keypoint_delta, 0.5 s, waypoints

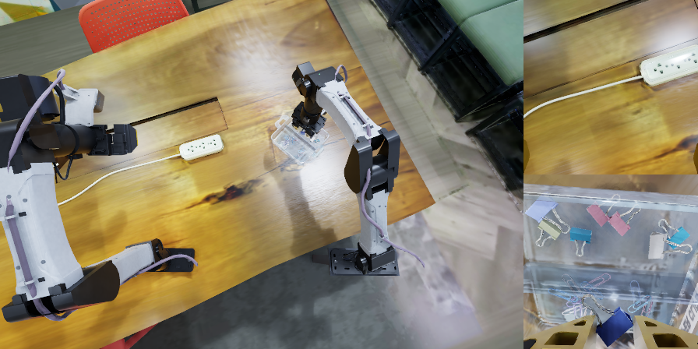R 137 785 397, -4 100 -6, 79 0 -61, 19. L -355 543 260, 1 88 47, 100 -1 0, 94. Camera 855, 0 95 30, 100 0 0

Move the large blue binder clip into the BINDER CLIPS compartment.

R516524504510500509501500512 L500500500504500500495500500
